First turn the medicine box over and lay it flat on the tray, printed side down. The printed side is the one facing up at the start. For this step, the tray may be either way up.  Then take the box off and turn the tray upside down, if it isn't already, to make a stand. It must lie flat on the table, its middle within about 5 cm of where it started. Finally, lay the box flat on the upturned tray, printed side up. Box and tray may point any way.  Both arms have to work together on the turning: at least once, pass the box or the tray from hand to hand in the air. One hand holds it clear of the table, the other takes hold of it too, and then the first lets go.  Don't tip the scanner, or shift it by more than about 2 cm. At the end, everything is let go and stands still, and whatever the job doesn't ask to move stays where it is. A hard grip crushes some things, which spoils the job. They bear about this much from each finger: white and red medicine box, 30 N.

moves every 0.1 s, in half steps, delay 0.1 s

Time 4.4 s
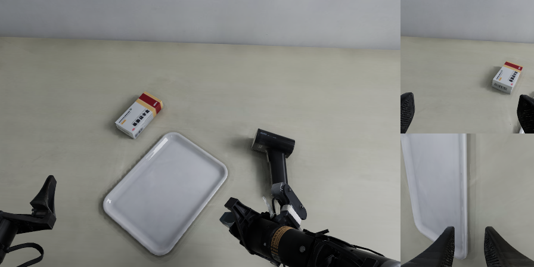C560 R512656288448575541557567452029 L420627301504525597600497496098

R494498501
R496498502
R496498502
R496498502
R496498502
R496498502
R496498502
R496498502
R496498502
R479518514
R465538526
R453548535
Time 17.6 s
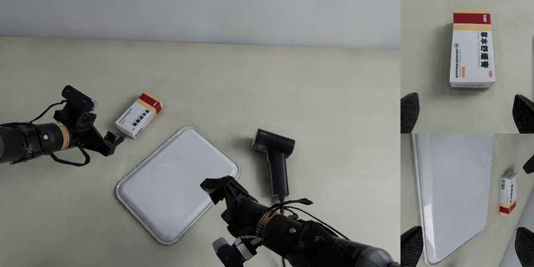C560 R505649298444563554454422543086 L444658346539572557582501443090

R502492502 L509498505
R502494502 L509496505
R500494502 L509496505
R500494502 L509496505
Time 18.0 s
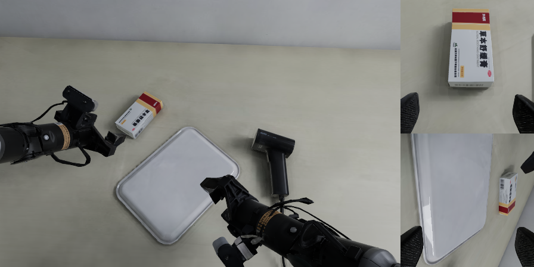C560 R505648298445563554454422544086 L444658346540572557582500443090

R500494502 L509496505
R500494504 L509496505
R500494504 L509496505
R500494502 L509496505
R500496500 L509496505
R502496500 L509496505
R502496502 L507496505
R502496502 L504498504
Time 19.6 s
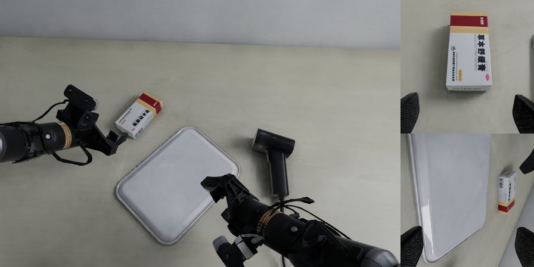C560 R505647299445563555455422544086 L445658346541571557582500443090

hold
L514518517
L530536533
L537546544
L535544543
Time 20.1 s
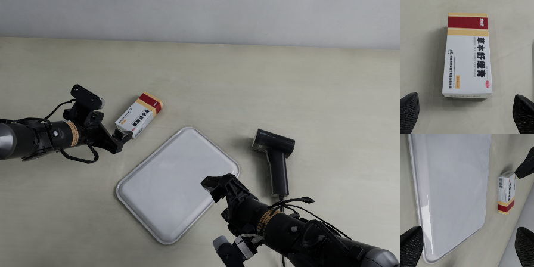C560 R505647299445563555455422544086 L448661350541571557582499443090

L526536535
L521528528
L516524522
L512520519
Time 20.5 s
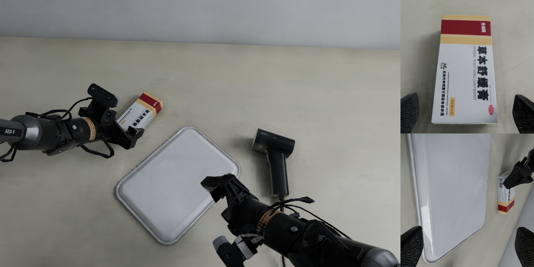C560 R505647299445563555455422544086 L453668355541571557582499443090

L510516515
L507514513
L507510511
L507510511
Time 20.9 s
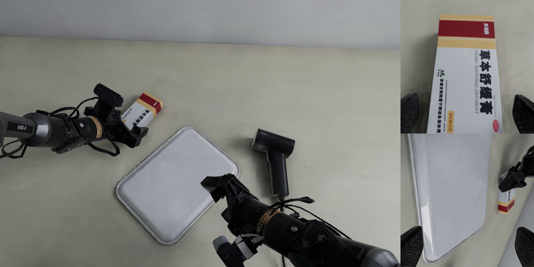C560 R505647299445563555455422544086 L454671358540572557582499443090

L509510509
L507508509
L505504506
hold
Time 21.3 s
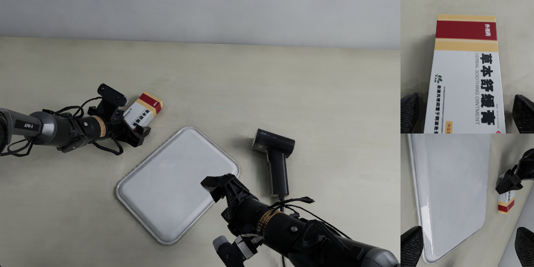C560 R505647299445563555455422544086 L456673359540572557582499443090

hold
hold
hold
L502500500500500500495
L500500500500500500495
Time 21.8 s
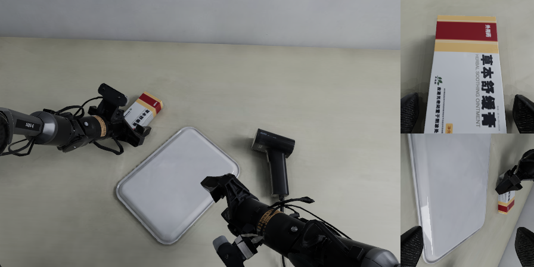C560 R505647299445563555455422544086 L456673359540572557582499443088

L500500500500500500492
L500500500500500500492
L500500500500500500492
L500500500500500500492
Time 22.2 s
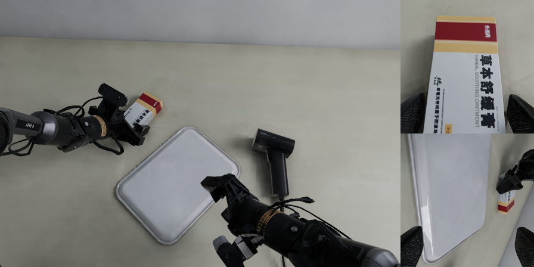C560 R505647299445563555455422544086 L456673359540572557582499443078

L500500500500500500492
L500500500500500500492
L500500500500500500492
L500500500500500500492
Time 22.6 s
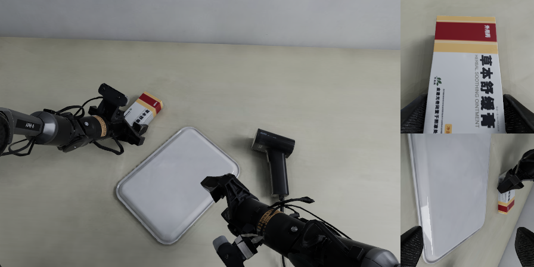C560 R505647299445563555455422544086 L456673359540572557582499443066

L500500500500500500492
L500500500500500500492
L500500500500500500492
L500500500500500500492
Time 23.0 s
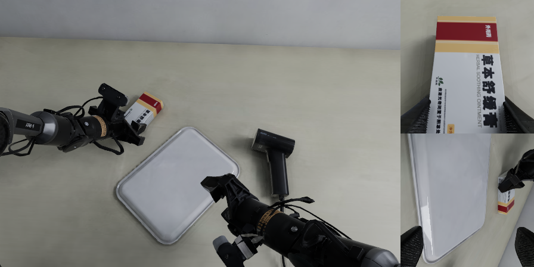C560 R505647299445563555455422544086 L456673359540572557582499443055

L500500500500500500492
L498500500500500500495
L500500500500500500495
R501500508494508505500 L498470502500498500506
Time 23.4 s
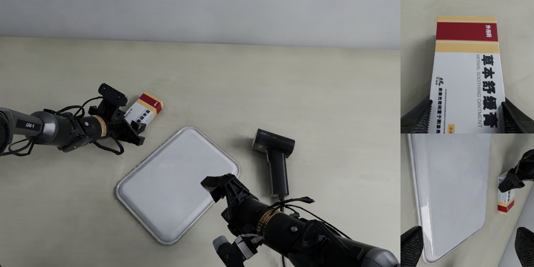C560 R505647299445563555455422544086 L456673359540572557582499443054

R504500518489516507500 L498440504
R504500520487518507500 L496434504500496500500
R507504523483524510500 L488428523504484498500
R507508527477528512500 L480430536505472493500
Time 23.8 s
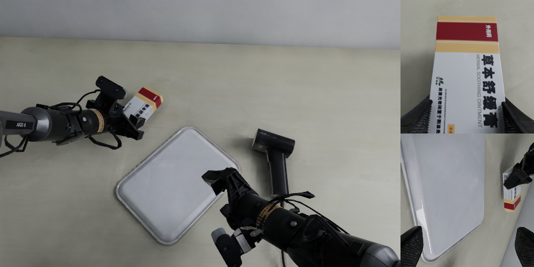C560 R505646301446563556461422549086 L456666360541571558583498444054

R507510523479526510500 L480444534503472494500
R507510525477530512500 L476456537501466490500
R507510527475532515500 L472464541499458488500
R509510531470540519500 L472468541496452484500
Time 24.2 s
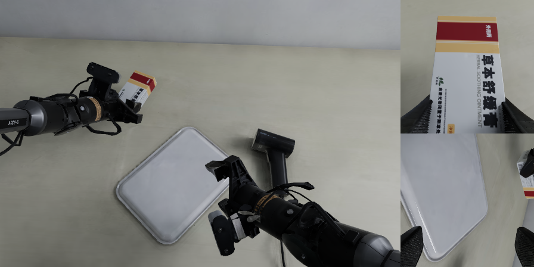C560 R506646306449564557474425561086 L454658366534569564590496457054

R510510533468540522500 L472472537492450481500
R509510531468542524500 L477476529490454479500
R509510531468540524500 L480480524488454477500
R509510531470540521500 L482482520487454475500
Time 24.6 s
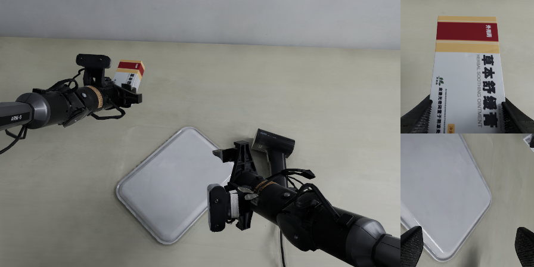C560 R507645311454567558499434575086 L450655372524568569597485481054

R509510531470540521500 L484484518485454475500
R509510531472540521500 L484486516487454475500
R509510529470540523500 L485488514487454475500
R511510529470542523500 L485488512487454475500
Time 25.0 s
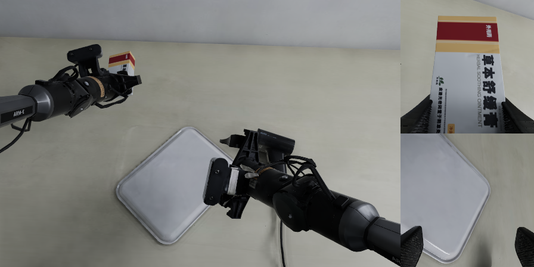C560 R509645317458570558523446581086 L448652376516570570596472507054

R511510529470542523500 L485488512489454475500
R511510529472542523500 L489488507487456475500
R511510529472542523500 L492490505487458475500
R511510527472542523500 L502494498483462472500
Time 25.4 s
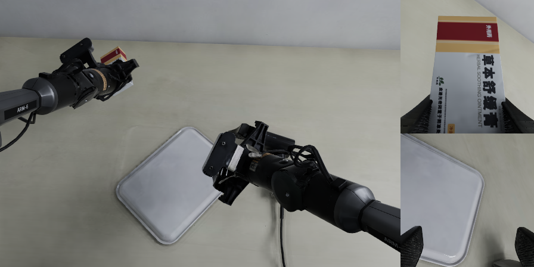C560 R510645322461572557548463580086 L447650378509572569586459531054

R513510527474542521500 L511498491478464468500
R515510529474540521500 L526500483474470467500
R515510529476540521500 L540500478472476465500
R513510529476540521500 L555498472472484463500
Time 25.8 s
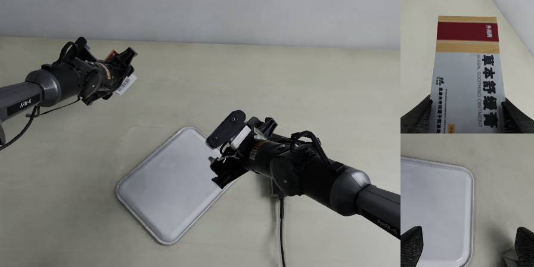C560 R512645327465575556569481570086 L450649377510577563569449552054

R513510527474542523500 L563496471473488459500
R513508525474540523500 L573488472475492458500
R513508525474538523500 L580482473477496456500
R509508523475538525500 L582472475479500456500
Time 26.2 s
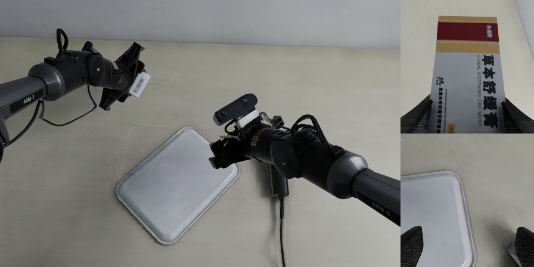C560 R515645332468577554584498554086 L461648373523581554551443564054

R504508522475538527500 L584466475481502456500
R501510514480526520500 L560474481486502467500
R501508512482526520500 L561470483489504469500
R500508514480526522500 L565462483488506465500
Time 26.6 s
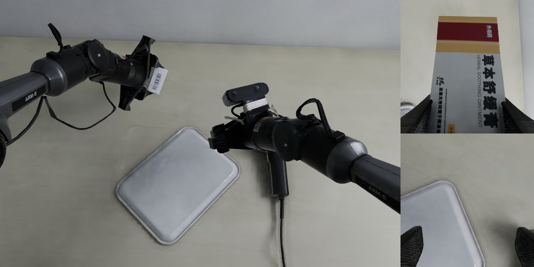C560 R516644336467579552592514536086 L473643371541578547537438570054

R499506512484522518500 L555466484491506471500
R498506514482524520500 L559458486493506469500
R498504514480526522500 L563450485492506465500
R497506512482524520500 L553454486495506468500
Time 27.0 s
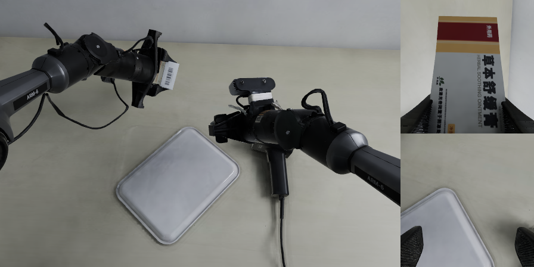C560 R516644338466579550594526523086 L482638370555571544526436572054

R497504512480524522500 L555448486494508466500
R496502515480526524500 L557440488496508464500
R495504513482522520500 L551444488497508468500
R494502517480524524500 L545446489497508472500
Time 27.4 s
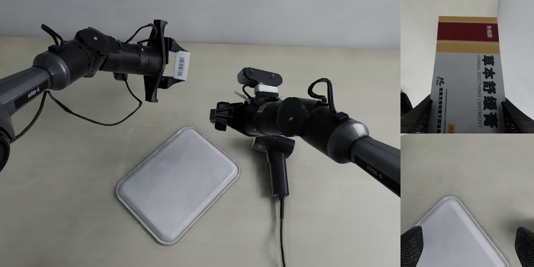C560 R516643341463579548592539507086 L490630369567561543514433573054

R494500519479526528500 L541450488497508474500
R492496523475530533500 L533458488498506478500
R490492523476532535500 L527466489500506482500
R488490523474530537500 L519478490499506488500
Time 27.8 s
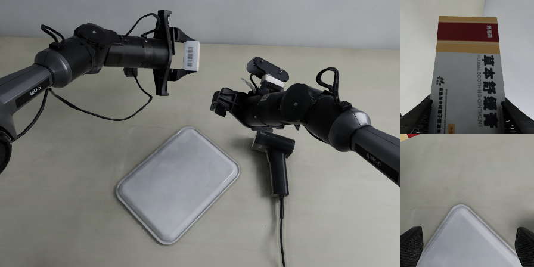C560 R515641345458578546585552489086 L496623369575552542505433574054

R489488525474530537500 L513484491499506494500
R489486525474528537500 L509490489500506496500
R489484525474528537500 L507492489500506498500
R489482525476528539500 L505494489
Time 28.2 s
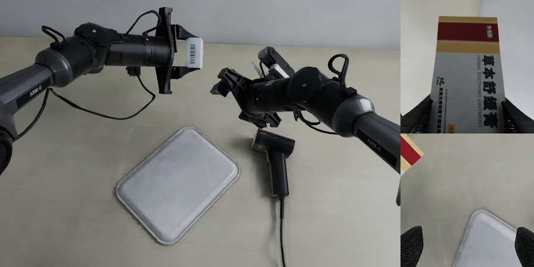C560 R514638350451575545569565468086 L497622369576549542503432574054

R489480527476528541500 L505494489
R489478529476526541500 L505494489
R489474529474524541500 L505494489
R489470529474524543500 L505494489
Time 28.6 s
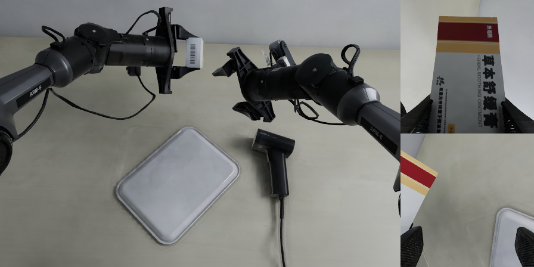C560 R513633355443569545548572450086 L497621369577549541503433574054

R489468529474522543500 L505494489
R491468531476522543500 L503494492
R493468529478518541500 L502496496
R494478521483514532500 L500496498
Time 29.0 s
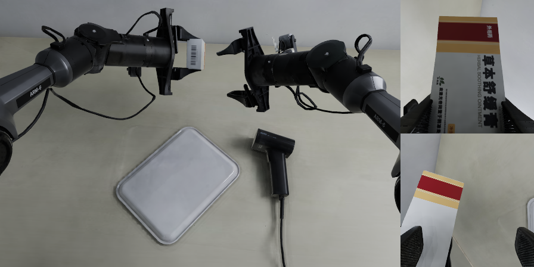C560 R512627361435560547523574437086 L498621368578549539505433574054

R494482515485510528500 L500496500
R493486513486508524500 L500496500
R495486511488506521500 L500496502
R495488511490506519500 L500496500
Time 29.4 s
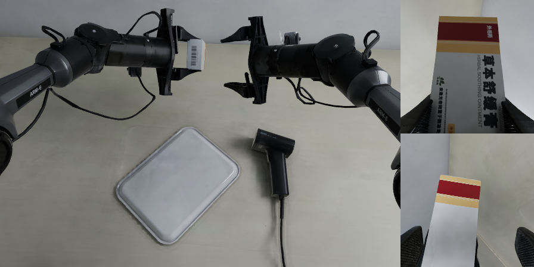C560 R512623364431554548508572431086 L498621368578549539505433574054

R495492509492504515500 L498496500
R495492509492504515500
R497492508492504515500
R497492508492502515500
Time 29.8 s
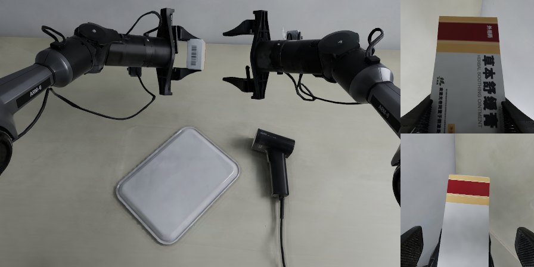C560 R512620366429551548501570428086 L498621368578549539505433574054

R496496504493502511500
R494500501495500509500
R494504499497500506500
R494504499
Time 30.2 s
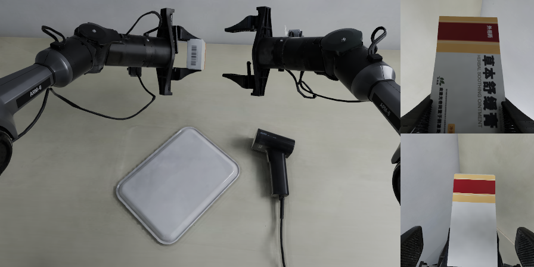C560 R513619367427548549496568427086 L498621368578549539505433574054

R494506499
R496508498
R496508498
R496508498
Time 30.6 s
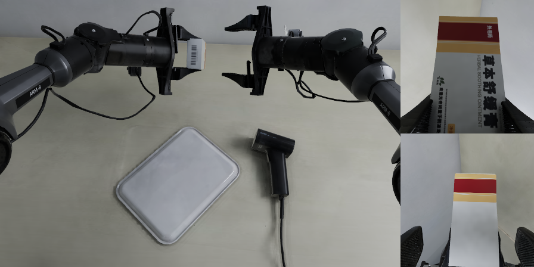C560 R512618367427548549496568427086 L498621368578549539505433574054

R496508498
R496508498
R496508498
R496508496
R498506496
R500504498
